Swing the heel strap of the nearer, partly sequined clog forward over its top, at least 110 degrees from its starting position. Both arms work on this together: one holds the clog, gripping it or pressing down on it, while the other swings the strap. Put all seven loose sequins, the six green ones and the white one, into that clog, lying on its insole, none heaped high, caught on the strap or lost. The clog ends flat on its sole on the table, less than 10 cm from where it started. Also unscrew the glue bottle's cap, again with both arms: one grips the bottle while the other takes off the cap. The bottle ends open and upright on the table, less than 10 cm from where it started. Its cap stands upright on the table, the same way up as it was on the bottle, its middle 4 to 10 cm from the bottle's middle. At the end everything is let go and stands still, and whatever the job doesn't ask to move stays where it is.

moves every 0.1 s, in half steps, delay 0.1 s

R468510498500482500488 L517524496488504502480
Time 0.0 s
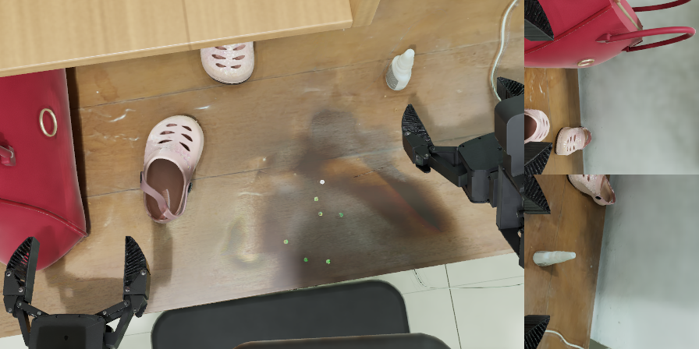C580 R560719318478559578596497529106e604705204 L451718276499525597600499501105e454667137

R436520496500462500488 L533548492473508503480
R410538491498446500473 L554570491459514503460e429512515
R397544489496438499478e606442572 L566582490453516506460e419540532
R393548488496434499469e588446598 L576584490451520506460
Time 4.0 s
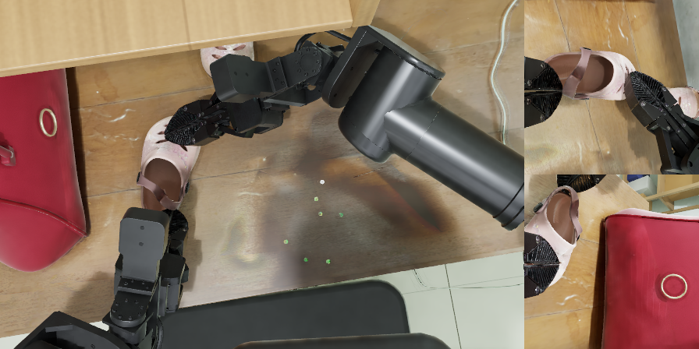C580 R472750309420557479475499597000e588699268 L473753282510577563599500484000e443703169

R502508496 L505482525
R502508496 L507484527
R502508496 L509486527
R502508496 L509490525e495516538
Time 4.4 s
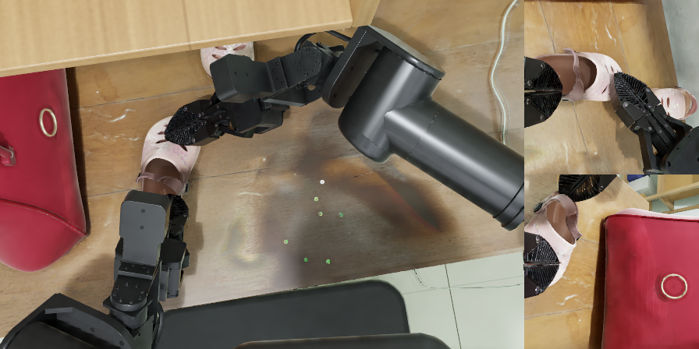C580 R472750309420557479475499597000e588699268 L473750287510577564599501484000e444706175

R503508494 L507494525e489512537
R502508496 L499496526
R502508496 L501498520
R502508496 L504498515
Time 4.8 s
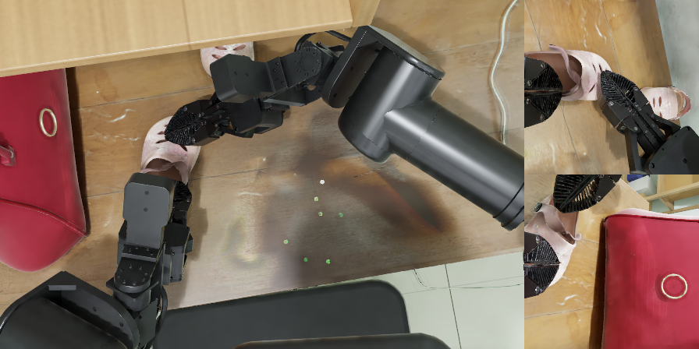C580 R472750309420557479475499597000e588699268 L474749291510577564599501484000e443708181

R502508496 L504500502e481498508
R502508496 L501500494e472492500
R504496499 L493496477
R506482503 L493494459
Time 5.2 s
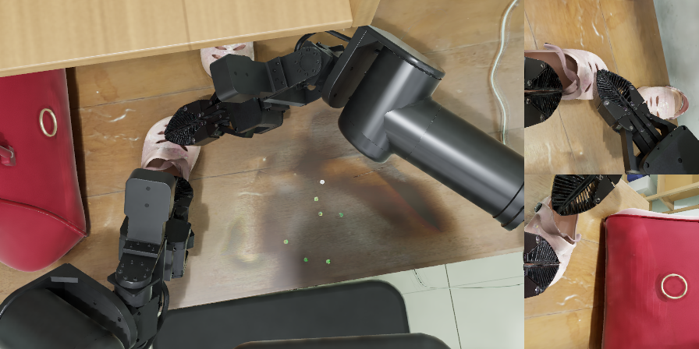C580 R472750309420557479475500597000e588698268 L474749291510576564599500484000e441708181

R518456514 L494490441
R530432530 L489490432e454448432
R519444529 L494494455e463462457
R504472517 L496500481
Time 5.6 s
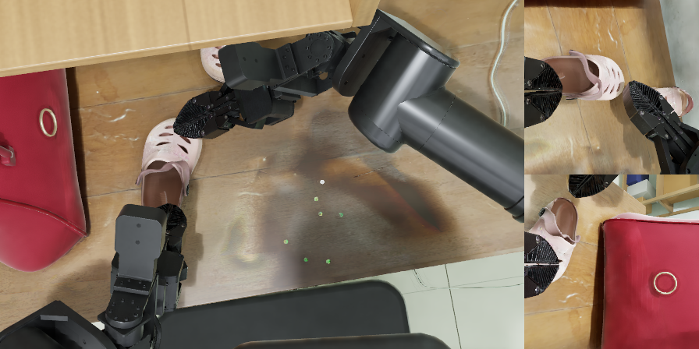C580 R476744311421558478475501597000e591697269 L473747281510576564599500484000e436702172

R498492502
R498492502
R498492502
R498492502
R498492502
R498494502
R500496502
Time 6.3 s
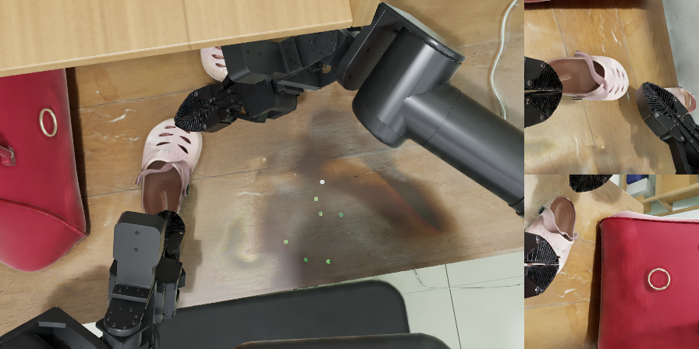C580 R476742312421557479474501597000e592696270 L472747280510576564599500484000e434700170

hold
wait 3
R515504496495514493514 L479498489504508499500
R527510491488530486506 L458494479511518495500
R541514479482544482505 L434498467512524498500
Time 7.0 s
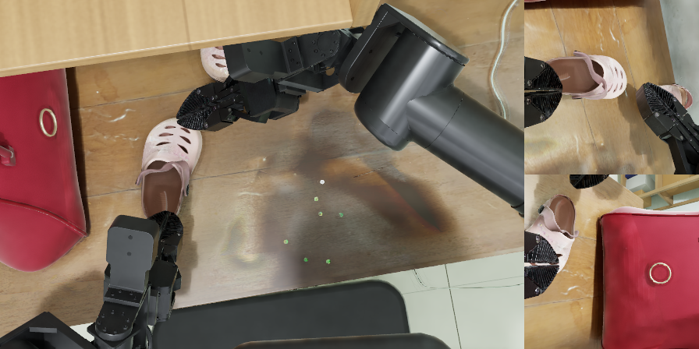C580 R478742313421559483482504598004e593696269 L471746280515574566598499480000e428694167

R546514474480550479500 L429502459512526498500
R548514470478552479500 L423504456512526500500
R546512472478554479500 L421506454510526499500
R542510469476554481500 L426506460508524499500
